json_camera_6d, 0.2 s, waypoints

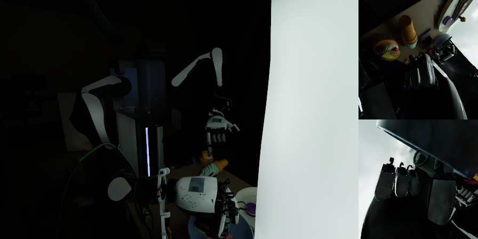R 104 237 392, 66 33 68, -75 38 55, 37, tips 48 101 62, 50 39 69, 27 74 -2, 39 71 -18, 48 69 -36. L 148 135 779, -52 84 15, -17 7 -98, 77, tips 29 -132 64, 35 -24 75, 25 -74 9, 40 -72 -4, 57 -69 -15. Camera 411, 0 -97 -25
{"right": {"position": [0.104, 0.237, 0.392], "rotation": [0.076, 0.866, -0.494, -0.746, 0.378, 0.548], "gripper": 0.037, "thumb": [0.048, 0.101, 0.062], "index": [0.050, 0.039, 0.069], "middle": [0.027, 0.074, -0.002], "ring": [0.039, 0.071, -0.018], "little": [0.048, 0.069, -0.036]}, "left": {"position": [0.148, 0.135, 0.779], "rotation": [0.839, 0.535, -0.103, -0.166, 0.072, -0.983], "gripper": 0.077, "thumb": [0.029, -0.132, 0.064], "index": [0.035, -0.024, 0.075], "middle": [0.025, -0.074, 0.009], "ring": [0.040, -0.072, -0.004], "little": [0.057, -0.069, -0.015]}}

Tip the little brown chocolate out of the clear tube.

{"right": {"position": [0.102, 0.221, 0.395], "rotation": [0.031, 0.788, -0.614, -0.779, 0.404, 0.479], "gripper": 0.000, "thumb": [0.048, 0.101, 0.062], "index": [0.050, 0.039, 0.069], "middle": [0.027, 0.074, -0.002], "ring": [0.039, 0.071, -0.018], "little": [0.048, 0.069, -0.036]}, "left": {"position": [0.146, 0.135, 0.780], "rotation": [0.834, 0.542, -0.106, -0.171, 0.072, -0.983], "gripper": 0.083, "thumb": [0.029, -0.131, 0.064], "index": [0.035, -0.025, 0.075], "middle": [0.025, -0.074, 0.009], "ring": [0.040, -0.072, -0.004], "little": [0.057, -0.069, -0.015]}}
